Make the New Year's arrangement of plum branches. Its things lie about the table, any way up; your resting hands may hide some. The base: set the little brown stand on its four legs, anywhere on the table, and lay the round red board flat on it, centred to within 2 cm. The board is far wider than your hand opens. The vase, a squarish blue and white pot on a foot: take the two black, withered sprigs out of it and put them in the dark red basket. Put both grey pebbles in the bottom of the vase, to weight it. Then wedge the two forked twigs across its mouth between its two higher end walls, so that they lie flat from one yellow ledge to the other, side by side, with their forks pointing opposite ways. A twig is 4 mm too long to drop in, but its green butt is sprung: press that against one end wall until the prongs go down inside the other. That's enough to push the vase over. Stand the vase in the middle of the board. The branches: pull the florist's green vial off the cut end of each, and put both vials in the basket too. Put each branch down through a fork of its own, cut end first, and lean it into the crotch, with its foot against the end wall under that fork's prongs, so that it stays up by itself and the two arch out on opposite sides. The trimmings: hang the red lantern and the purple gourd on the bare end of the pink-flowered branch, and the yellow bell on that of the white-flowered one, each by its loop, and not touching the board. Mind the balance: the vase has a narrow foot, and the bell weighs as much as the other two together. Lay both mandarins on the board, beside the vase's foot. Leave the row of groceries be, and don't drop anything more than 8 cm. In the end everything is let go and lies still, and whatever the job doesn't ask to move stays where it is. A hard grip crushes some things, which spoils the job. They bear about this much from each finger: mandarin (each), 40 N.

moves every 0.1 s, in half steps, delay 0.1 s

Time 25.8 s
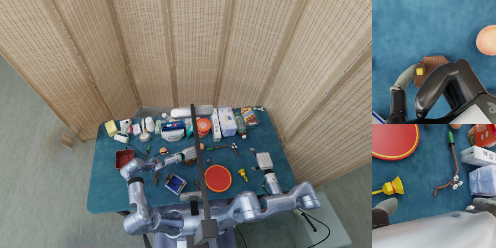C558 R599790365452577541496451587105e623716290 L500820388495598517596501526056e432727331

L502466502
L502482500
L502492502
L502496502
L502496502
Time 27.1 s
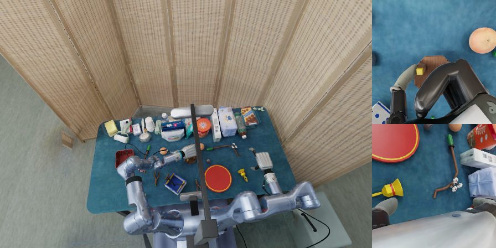C558 R596790366448576539494451587105e622718292 L501816387498599511596499529056e431722332

R395498508504468524500 L530488485454474477490
R374498509505460529500 L534484485452474477490
R368498511505458529500 L529484489454474477490
R372498511505460527500 L529486489454474477490
R380496510503464526500 L527488489452474479490
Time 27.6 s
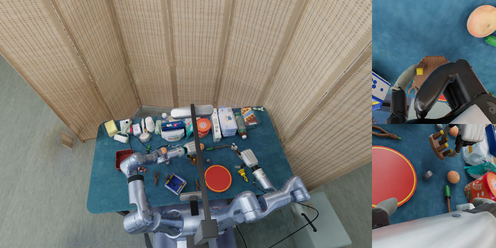C558 R565789368420558519479445581105e619726300 L511812381525591467584497555056e436718334

R413496505504474519500 L529490489452474479490
R443498504503482512500 L532490485452474477490
R474500503501492506500 L530492483452474477490
R492498501 L530494483452474477490
L530494483452474477490
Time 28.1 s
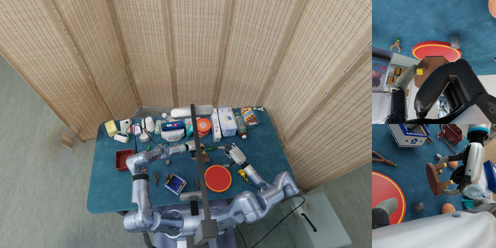C558 R552789369413549508474441577105e614733307 L520807377557557441566511574056e444716335

L530494481452476477490
L532494481450474477490
L534494479450474477490
L534494477450474475490
L532494477450474475490
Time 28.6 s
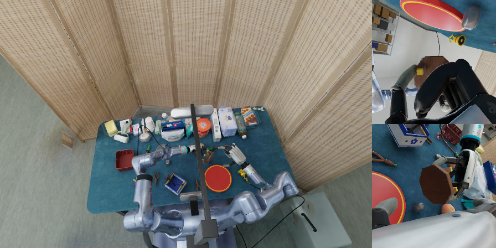C558 R552789369413549508474441577105e614733307 L529803372582510443551535579056e449721335

L532494477450474475490
L532492477450472475490
L532492477450472475490
L535492475450474475490
L526498481464482482490
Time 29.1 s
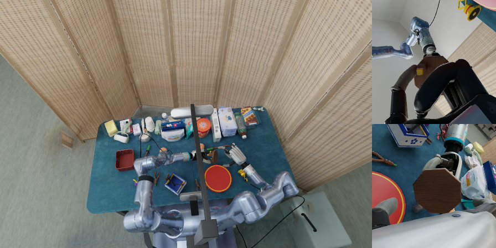C558 R552789369413549508474441577105e614733307 L538800368590469471542558569056e451726334

L516500485477490490490
L507500495488494495490
L502502496
L500504498
L498504498
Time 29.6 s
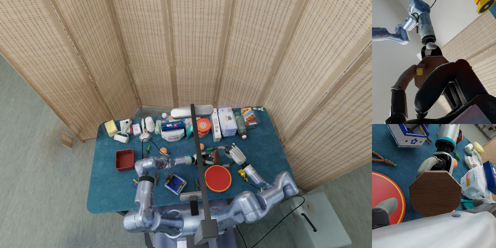C558 R552789369413549508474441577105e614734307 L540800366590461479542563565056e451728334

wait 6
R494504501
R488508501
R480512502
R480514502
R484512502
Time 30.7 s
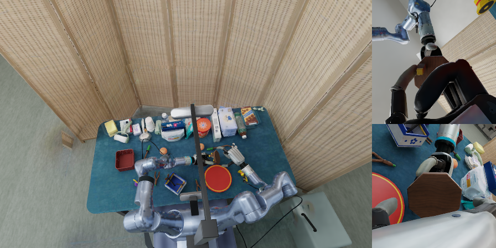C558 R549790369413549508474441576105e613735307 L540800366590461479542563565056e451728334

R488510503
R488510503
R492508501
R492506501
R488508503498500500500
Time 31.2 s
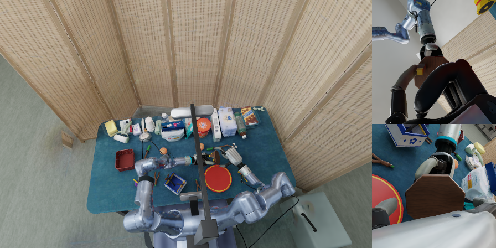C558 R547792369413549508474441576105e612737308 L540800366590461479542563565056e451728334

R488508503
R494504501
hold
R498502500498500500460
R498502500498500500460
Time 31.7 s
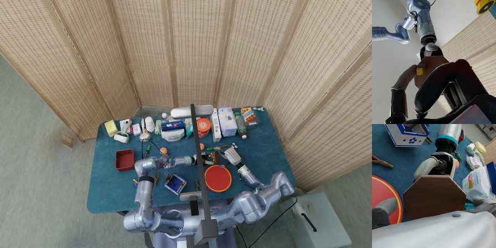C558 R546793370413549508474441577084e612738308 L540800366590462479542563565056e451728334

R500502500500500500460
R500502500500500500460
R500502500500500500460
hold
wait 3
L502498500500500500523
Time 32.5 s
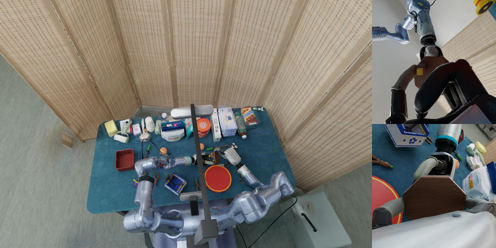C558 R545793370413549508474441577084e611738308 L540800366590462479542563565056e451728334

L502498500500500500523
L500498500500500500519
L500500502500500500506
hold
hold
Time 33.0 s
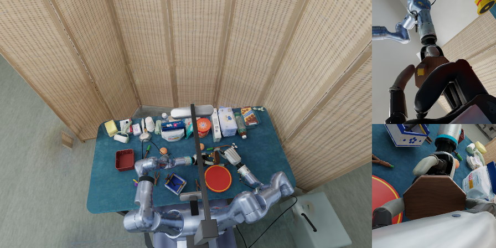C558 R546793370413549508474441577084e611738308 L540799366590461479542563565069e451729334

hold
L492504501
L486508503
L477510506
L477510506
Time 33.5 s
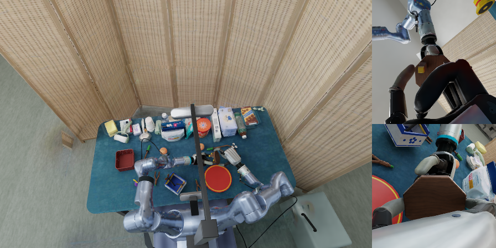C558 R546793370413549508474441577084e611738308 L538800366590461479542563565069e450729334

L481510504
L486508503
L488506503
L486506503
L486508503
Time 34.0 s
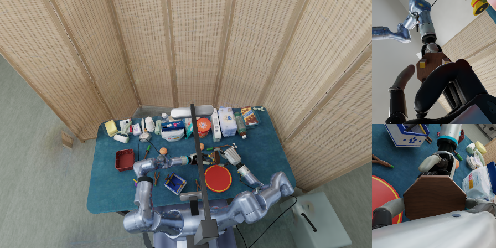C558 R546793370413549508474441577084e611738308 L534802367590461479542563565069e449731333

L488508503
L494504501
hold
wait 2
L482494494
L467488489
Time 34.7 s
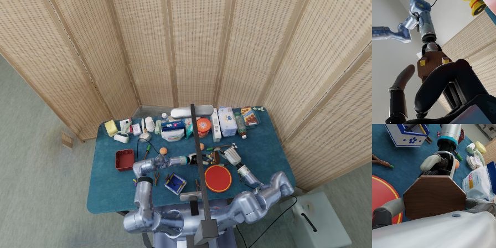C558 R546793370413549508474441577084e611737309 L531803367590462479542563565069e445729333

R486506503501496492490 L436472479
R472512503502492482490 L411458469498500500500
R441522508506484464490 L397448466
R416532512509476451490 L396444459498500498500
R402534512509472447490 L396442455
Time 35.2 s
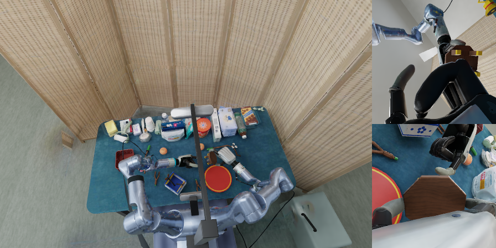C558 R534799371428570502451447570083e608733316 L510793358589461478543563564069e431718331

R402536514510474443490 L396440455498498498500
R398538514508474441490 L396440455500496496500
R392538511506472442490 L396440453
R395538510506474444490 L394446455500494498500
R397538508505474446490 L392452459500494500500
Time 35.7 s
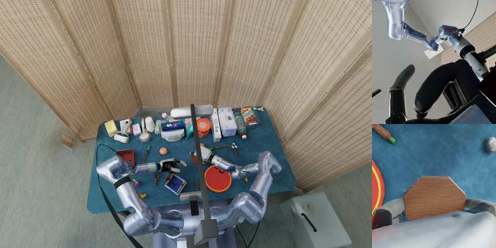C558 R509810376478597501415480548083e593724333 L484778346589459479544562565069e415705323

R419542502500482462490 L391470465
R444546500501488474490 L390482473502500504500
R476550500502494484490 L415496485501500506500
R488542497 L444502496502500504500
R500528500 L474502499
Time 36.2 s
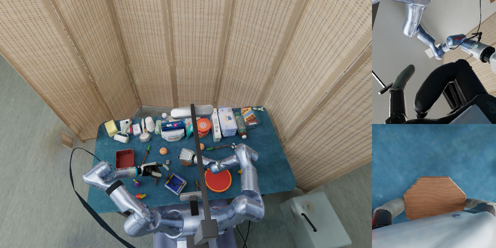C558 R497821376499600501408499539083e572723342 L461774340590461480542563565069e407700316

R500512500 L492502499
hold
hold
R502500500500500500520
R502500500500500500520
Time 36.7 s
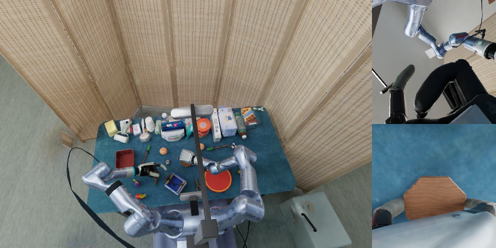C558 R497822376499600501408499539084e571725342 L460774340590461479542563565069e406701315

R500500500500500500516
R500500500500500500505
hold
hold
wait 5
R500490500 L514504505508502505460
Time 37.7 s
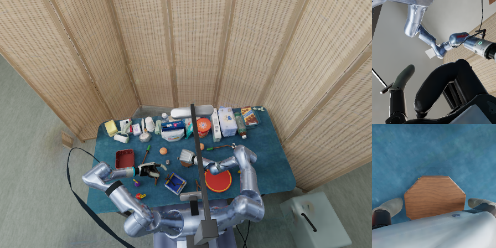C558 R497822376499600501408499539093e572724342 L460774340590461479542563565069e407700316

R500480500 L527510509515502510460
R506460499500504502500 L564518519532506517478
R513446495499508506500 L592528523544510526495
R546458481496524516500 L610530525544514526500
R576476465492538523500 L612534523544516526500
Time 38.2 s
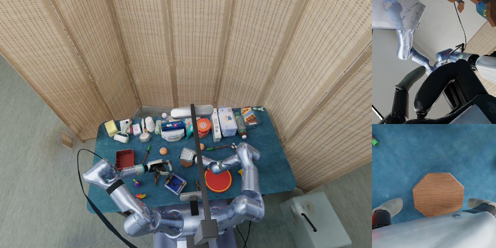C558 R500813374493600500411494546093e578721340 L476782344592490463537547580027e410697318

R601496454487552529500 L614540522542518524500
R607500450489558533500 L617544520540520522500
R610506445489560533460 L610552521538520520500
R606506446489560531460 L606556521534520518500
R606510446487562533460 L600568526536518518500
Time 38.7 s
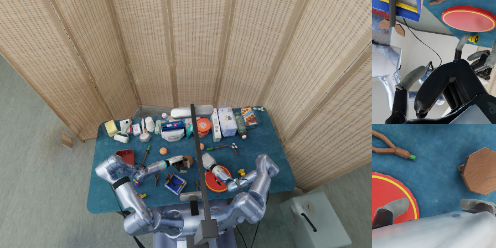C558 R527813361465594500449481584055e600733324 L502796351582531451544522587027e421706326

R606512444487562533472 L595574532538518518500
R602514444487560533488 L582578528533514515500
R598516446489560533500 L568576527529512513500
R596522445489558531500 L548564523521508510500
R596528445489558531500 L536548520515506508500
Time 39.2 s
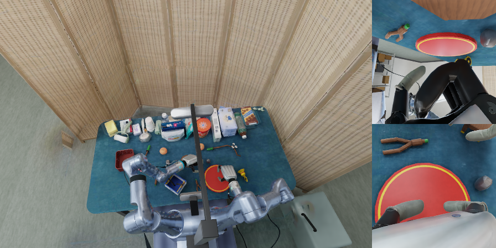C558 R553817347440578516508485599027e612743298 L520815359569556454553503585027e440722334

R590534447489556531500 L524538517514504505500
R584538448491552531500 L521532514512504503500
R560530462494538521500 L519532512510502505500
R539522474495522512500 L517532512510502505500
R515510489499510506500 L513522507506502503500
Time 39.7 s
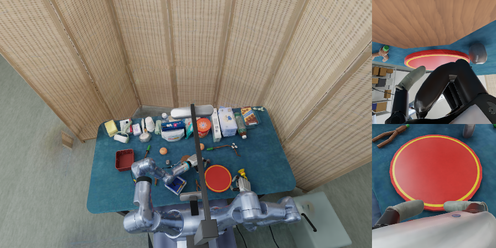C558 R571824336433564537547499588027e615746281 L525824362565563458556497583027e447730333

R506506497 L510514505
L506506503
hold
hold
hold
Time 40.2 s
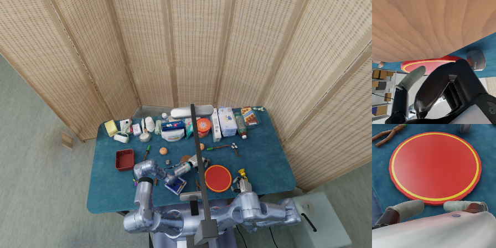C558 R572825336433564537548499588027e614746279 L526826363565564459556497583027e449733332

R500504500 L502504502
R500510502 L502510502
R500516502 L504514500
R498518502 L502516498
R498516502 L502516498
R498512502 L500512500
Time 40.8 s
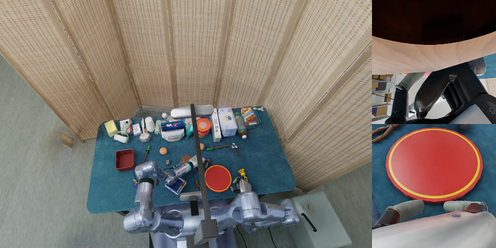C558 R572828336433564538548499587027e613748279 L527829363565564459556496583027e450736331

R496512504 L502512498
R494514503 L502514498
R496508502 L502510496
R498506502 L500506498
R498504502 L500504500
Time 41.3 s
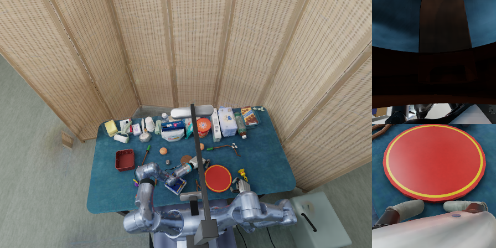C558 R571831336433564538548499587027e612750279 L528831363565564459556497583027e451738331

R498504502
hold
hold
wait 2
R496500502 L502502498
R496500502
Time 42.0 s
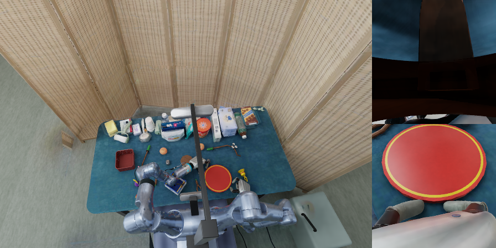C558 R571831337433564538548499588027e612750280 L528831363565564459556497583027e451738330

hold
hold
R489500507 L511500493
R487500509 L513500491
R485498507 L517496490
R483500504 L518498484
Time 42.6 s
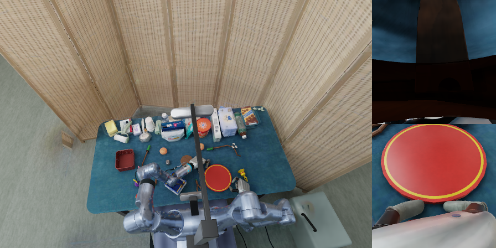C558 R570831338435565538549498587027e611751280 L528832364564566461555496583027e451739330

R483500506 L520498480
R481500504 L520498478
R482500502 L521498476
R482500502 L521498476498506498500
R482496502 L521494474498506498500
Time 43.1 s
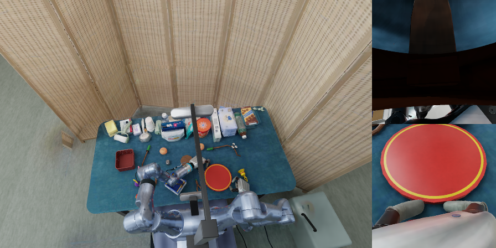C558 R571831338435566539550498587027e611751280 L528831365564566462555495584027e452738330

R480492502 L521492474496504496500
R480480502 L521482474494504495500
R478470504501496506500 L519472476494504497500
R479466506501496506500 L518468480496504498500
R494472503 L509470491
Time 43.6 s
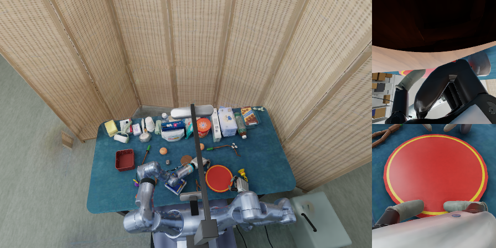C558 R567827338433564537548500588027e612750281 L531827360564565458557497582027e452736331

R500480504 L504476500
R497486506 L508482497
R500494504 L506490497
R500498504 L506494501
R498500504 L506496499
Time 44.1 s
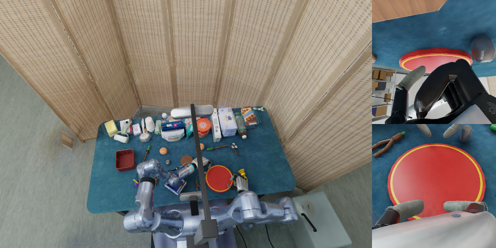C558 R566824339433564537548500588027e613749281 L532824360564565459556497583027e452733332

R494500503 L508498497
R496498502 L506498497
L504498498
hold
hold
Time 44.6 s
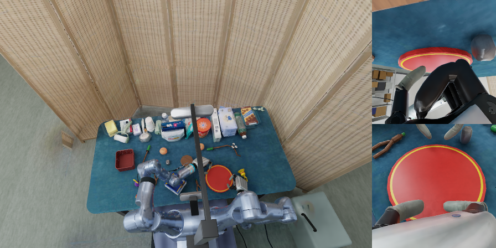C558 R565824340433564537548500588027e613749281 L533824360564565459556497583027e453733332

hold
R508502499 L496502504504500504500
R513504495 L491506509507500509500
R525510488 L487516513511502515500
R534514483 L484522517514502520500
R525510486 L491516509509500513500
R517512490 L498514502
